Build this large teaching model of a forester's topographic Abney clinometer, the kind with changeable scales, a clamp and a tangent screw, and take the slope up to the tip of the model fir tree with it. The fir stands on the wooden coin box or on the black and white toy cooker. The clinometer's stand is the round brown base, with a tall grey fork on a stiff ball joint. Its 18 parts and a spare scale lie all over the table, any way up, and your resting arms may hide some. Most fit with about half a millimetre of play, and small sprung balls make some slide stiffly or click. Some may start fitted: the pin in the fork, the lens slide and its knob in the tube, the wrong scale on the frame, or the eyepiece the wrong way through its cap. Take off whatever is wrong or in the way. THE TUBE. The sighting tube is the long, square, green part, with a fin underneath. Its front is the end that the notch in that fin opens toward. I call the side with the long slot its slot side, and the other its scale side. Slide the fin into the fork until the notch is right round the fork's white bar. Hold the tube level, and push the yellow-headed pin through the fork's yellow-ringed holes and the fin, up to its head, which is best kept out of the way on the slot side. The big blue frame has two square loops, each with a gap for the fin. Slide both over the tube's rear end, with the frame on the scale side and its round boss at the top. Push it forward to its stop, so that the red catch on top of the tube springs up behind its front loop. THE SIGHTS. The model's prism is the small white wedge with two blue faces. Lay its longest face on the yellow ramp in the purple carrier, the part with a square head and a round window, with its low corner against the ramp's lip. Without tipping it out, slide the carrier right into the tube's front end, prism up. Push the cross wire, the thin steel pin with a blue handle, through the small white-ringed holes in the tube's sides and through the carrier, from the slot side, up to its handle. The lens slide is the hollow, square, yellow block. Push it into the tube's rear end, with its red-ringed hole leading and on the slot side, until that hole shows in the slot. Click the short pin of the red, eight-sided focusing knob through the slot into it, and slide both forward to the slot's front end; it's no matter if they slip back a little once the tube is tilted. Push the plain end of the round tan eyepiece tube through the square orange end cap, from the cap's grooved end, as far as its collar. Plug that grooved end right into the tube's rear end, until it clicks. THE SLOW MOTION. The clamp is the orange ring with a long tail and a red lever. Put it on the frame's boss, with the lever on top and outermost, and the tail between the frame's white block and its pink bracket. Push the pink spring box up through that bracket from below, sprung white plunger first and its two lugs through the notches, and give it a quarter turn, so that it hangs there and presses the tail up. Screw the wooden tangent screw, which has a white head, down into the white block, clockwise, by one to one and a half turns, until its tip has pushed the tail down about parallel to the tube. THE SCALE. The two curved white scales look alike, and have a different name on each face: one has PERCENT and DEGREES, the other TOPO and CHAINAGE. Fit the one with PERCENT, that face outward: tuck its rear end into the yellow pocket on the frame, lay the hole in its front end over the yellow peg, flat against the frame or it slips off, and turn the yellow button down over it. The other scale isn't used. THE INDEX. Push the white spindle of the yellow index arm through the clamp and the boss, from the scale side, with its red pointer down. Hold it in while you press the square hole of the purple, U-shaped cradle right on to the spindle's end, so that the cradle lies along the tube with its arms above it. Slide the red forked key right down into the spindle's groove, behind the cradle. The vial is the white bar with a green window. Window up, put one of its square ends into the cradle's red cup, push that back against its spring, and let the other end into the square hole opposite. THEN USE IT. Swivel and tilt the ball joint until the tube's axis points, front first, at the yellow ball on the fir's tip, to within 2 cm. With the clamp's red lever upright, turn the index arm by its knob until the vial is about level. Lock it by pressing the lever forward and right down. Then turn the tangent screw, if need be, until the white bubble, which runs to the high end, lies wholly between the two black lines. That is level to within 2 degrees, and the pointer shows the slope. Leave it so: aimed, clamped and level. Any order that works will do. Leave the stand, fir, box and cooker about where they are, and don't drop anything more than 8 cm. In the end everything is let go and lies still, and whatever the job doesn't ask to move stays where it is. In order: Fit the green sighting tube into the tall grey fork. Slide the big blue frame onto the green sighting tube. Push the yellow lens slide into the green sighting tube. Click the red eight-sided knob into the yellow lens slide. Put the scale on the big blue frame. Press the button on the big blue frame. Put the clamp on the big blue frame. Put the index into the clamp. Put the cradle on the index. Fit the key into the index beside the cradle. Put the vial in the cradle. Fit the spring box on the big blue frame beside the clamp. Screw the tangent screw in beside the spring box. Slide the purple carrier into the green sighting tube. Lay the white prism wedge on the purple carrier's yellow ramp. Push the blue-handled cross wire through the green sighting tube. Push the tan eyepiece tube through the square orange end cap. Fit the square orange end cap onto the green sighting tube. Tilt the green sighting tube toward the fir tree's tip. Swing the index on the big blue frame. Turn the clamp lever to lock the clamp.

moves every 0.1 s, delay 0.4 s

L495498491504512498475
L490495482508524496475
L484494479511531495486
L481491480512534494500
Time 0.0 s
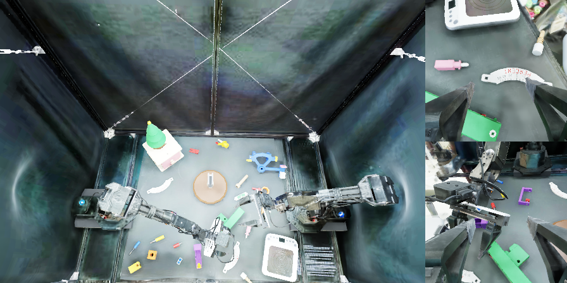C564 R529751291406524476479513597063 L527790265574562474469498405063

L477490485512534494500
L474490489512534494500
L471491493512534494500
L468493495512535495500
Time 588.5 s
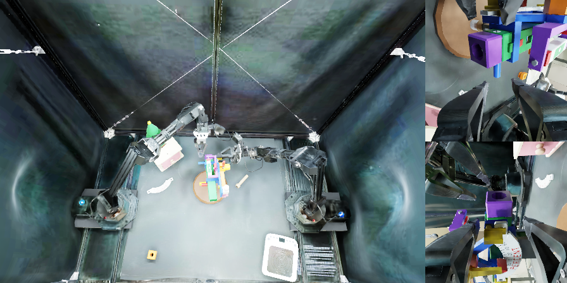C564 R508770360401499484499600498052 L490764361507571429513429430027

R511501516502510495481
R522499527503518492490
R530502536502523489500
R542503540501528487500
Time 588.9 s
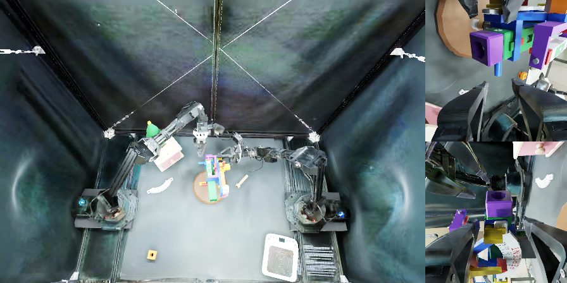C564 R509771361401500485500600498044 L490764361506571430513430430027

R549505540500530485500
R555510536498531484500
R557515531496531483500
R543527529492529479500
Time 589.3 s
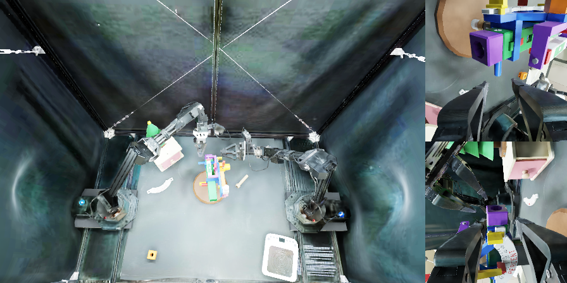C564 R519770372401512511512599501034 L490764361507571430513430430027

R527539528488527476500
R514547515483523473500
R506545503480519473500
R504544485477515473500
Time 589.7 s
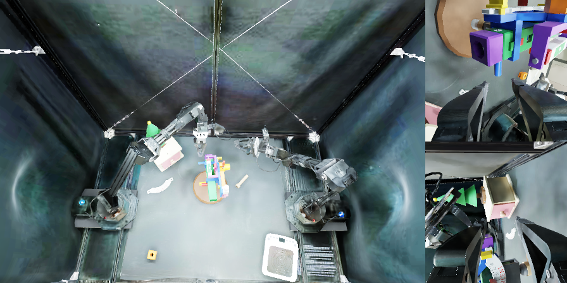C564 R538773385417532546531595491034 L490764361507571430513430430027

R505544472474513473500
R504540457472509474500
R503535445470506475500
R502525439470503478500
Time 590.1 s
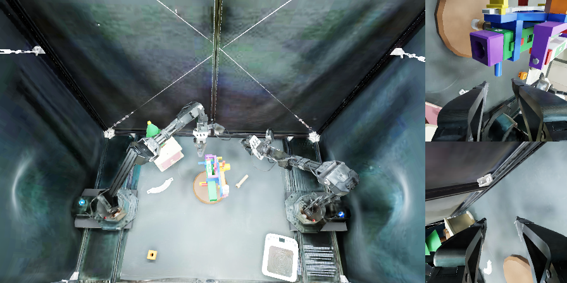C564 R544788387447566553554575461034 L490764361506571430513430430027

R501518436471501480500
R500511442475499484500
R500507447478498486500
R500503458483497489500
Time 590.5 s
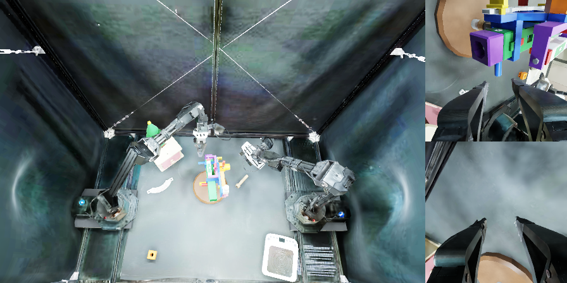C564 R547799369476592530567538436034 L490764361506571430513430430027

R500502465486497491500
R499502479492499494500
R498503491496499496500
R497504498
